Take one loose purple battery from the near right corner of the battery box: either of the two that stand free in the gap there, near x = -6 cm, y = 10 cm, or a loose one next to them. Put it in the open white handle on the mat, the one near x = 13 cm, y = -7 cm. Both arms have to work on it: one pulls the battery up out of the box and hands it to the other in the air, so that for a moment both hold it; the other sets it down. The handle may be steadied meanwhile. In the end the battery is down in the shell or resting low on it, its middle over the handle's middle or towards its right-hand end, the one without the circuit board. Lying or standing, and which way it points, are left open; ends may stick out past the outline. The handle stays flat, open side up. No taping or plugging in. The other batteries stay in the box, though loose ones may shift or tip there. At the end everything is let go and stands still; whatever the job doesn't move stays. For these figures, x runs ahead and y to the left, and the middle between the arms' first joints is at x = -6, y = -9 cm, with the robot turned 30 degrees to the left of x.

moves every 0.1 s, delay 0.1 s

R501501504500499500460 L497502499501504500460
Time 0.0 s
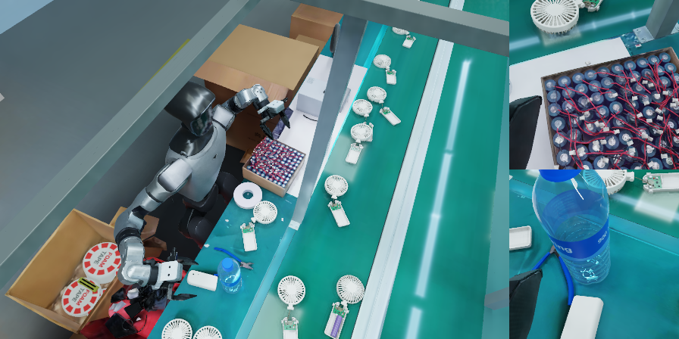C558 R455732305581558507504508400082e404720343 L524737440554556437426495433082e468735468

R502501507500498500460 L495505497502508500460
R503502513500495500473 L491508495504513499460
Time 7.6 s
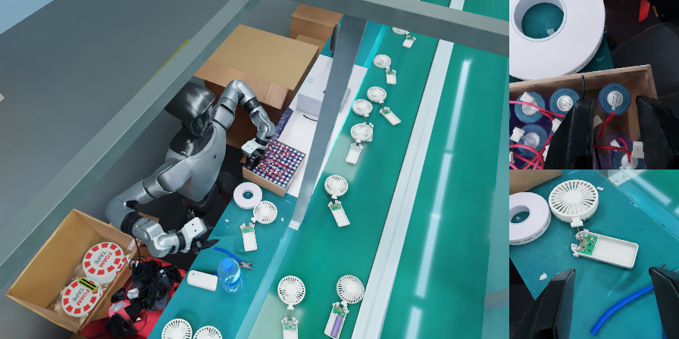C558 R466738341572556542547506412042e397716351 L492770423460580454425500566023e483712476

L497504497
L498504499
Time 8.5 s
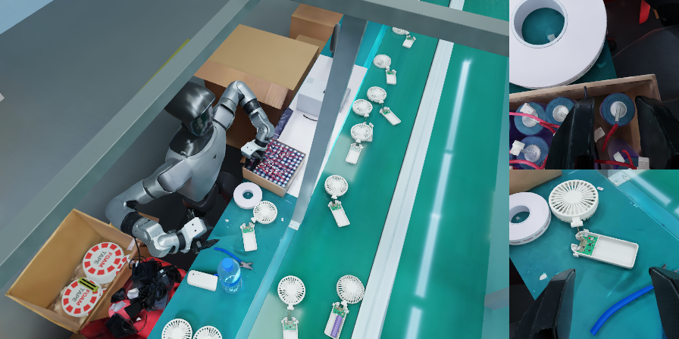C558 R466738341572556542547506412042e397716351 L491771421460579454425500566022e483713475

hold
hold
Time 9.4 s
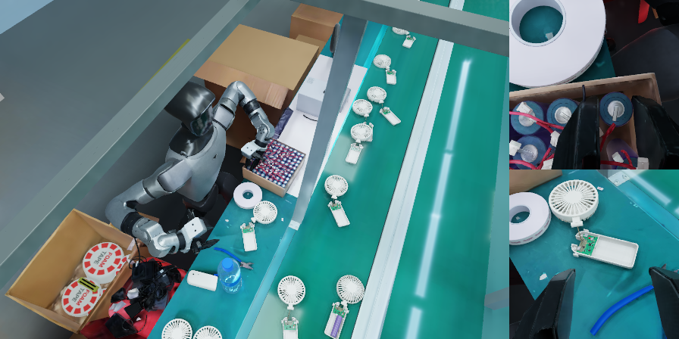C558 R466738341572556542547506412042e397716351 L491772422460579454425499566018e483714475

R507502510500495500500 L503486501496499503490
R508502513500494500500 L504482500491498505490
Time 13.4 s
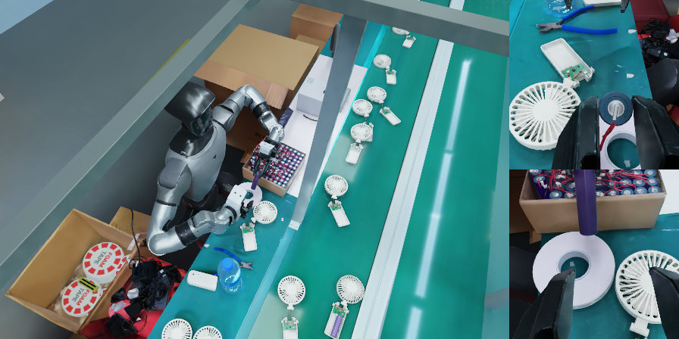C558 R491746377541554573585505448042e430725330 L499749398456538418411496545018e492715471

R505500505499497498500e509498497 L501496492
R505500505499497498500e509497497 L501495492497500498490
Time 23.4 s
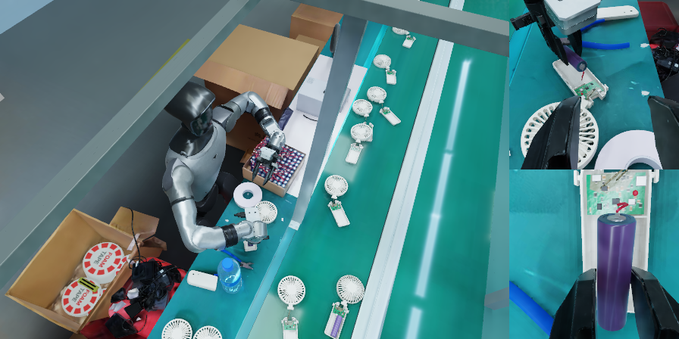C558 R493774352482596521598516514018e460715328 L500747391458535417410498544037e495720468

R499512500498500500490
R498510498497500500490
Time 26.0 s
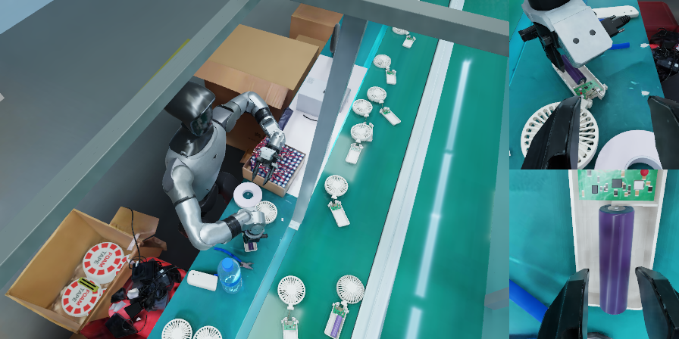C558 R494778350485599496598516512026e463716331 L500747391458535417410498544037e495720468

R496460505501515500500
R496466505501514500500
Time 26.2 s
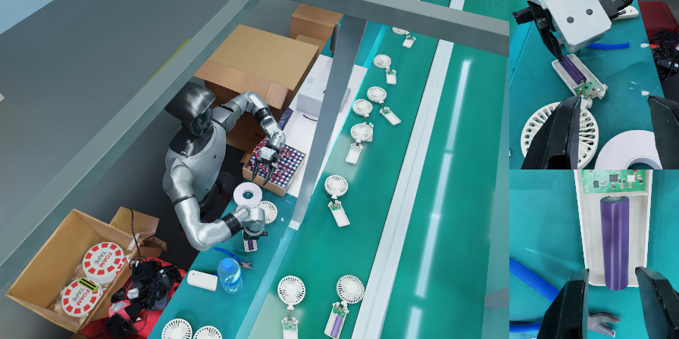C558 R493771351485599497599515506026e463713329 L500747391458535417410498544037e495720468

R496473505501512500500
R498485504501506500500e502487499
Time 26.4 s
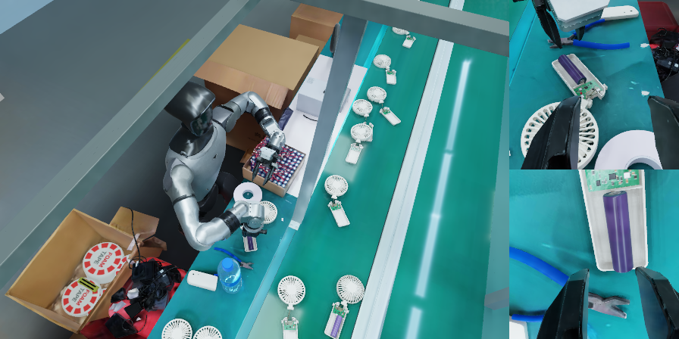C558 R493766351485599498599515497026e463710329 L500747391458535417410498544037e495720468

R499492502501503500500e502490499
R498498501
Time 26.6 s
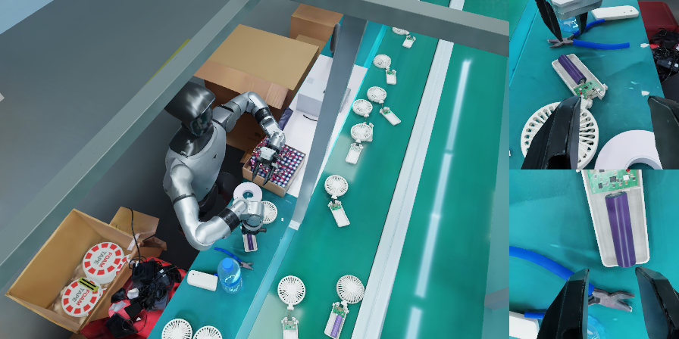C558 R493763352485599499599515494026e463708328 L500747391458535417410498544037e495720468

R497501501
hold
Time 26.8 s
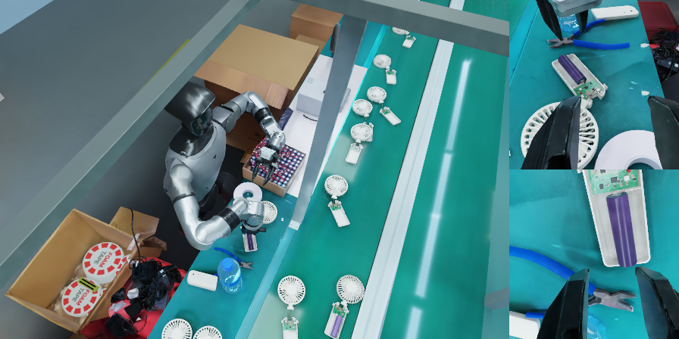C558 R492763352484599499599516494026e463707328 L500747391458535417410498544037e495720468

hold
hold
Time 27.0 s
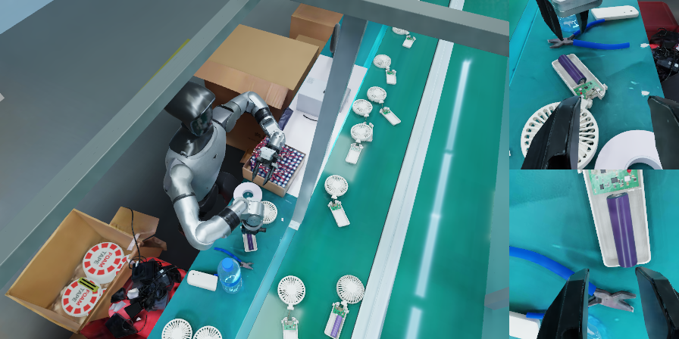C558 R492763352484599499599516494026e463707328 L500747391458535417410498544037e495720468

hold
hold
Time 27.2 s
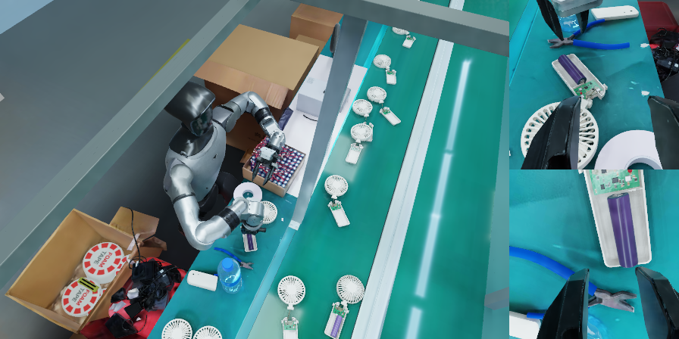C558 R492763352484599499599516494026e463707328 L500747391458535417410498544037e495720468

hold
hold
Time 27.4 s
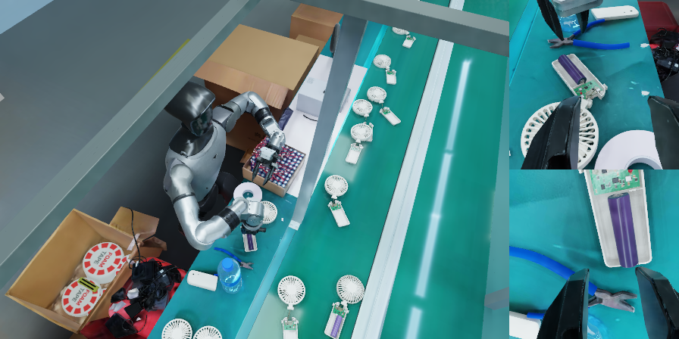C558 R492763352484599499599516494026e463707328 L500747391458535417410498544037e495720468

hold
hold
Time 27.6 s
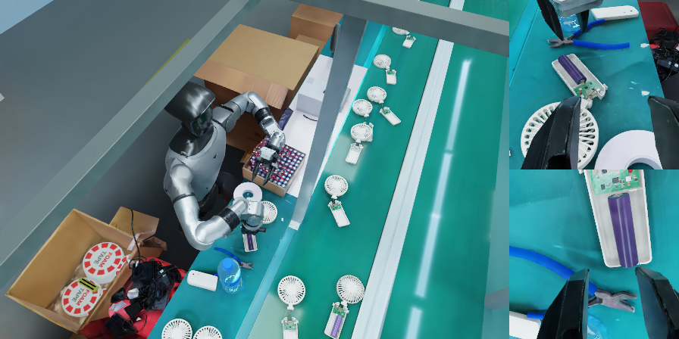C558 R492763352484599499599516494026e463707328 L500747391458535417410498544037e495720468

hold
hold
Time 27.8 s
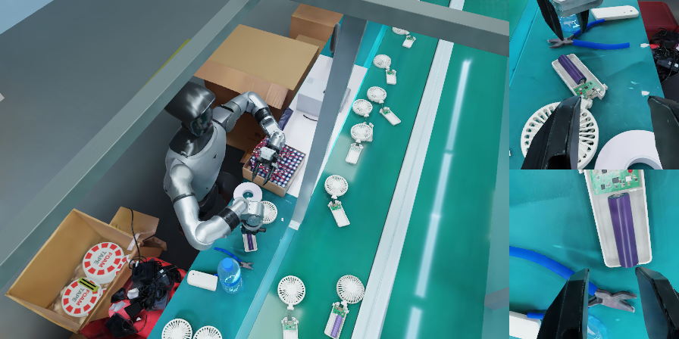C558 R492763352484599499599516494026e463707328 L500747391458535417410498544037e495720468

hold
hold
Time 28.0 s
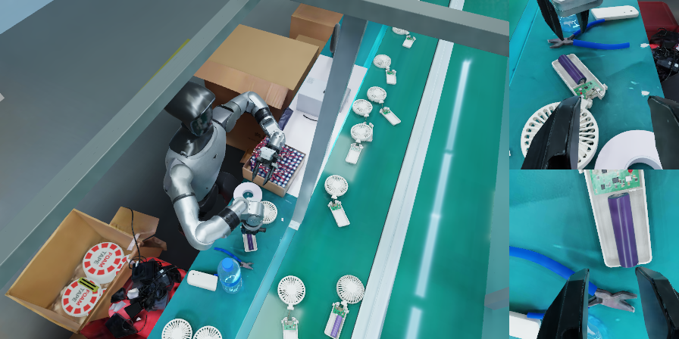C558 R492763352484599499599516494026e463707328 L500747391458535417410498544037e495720468

done
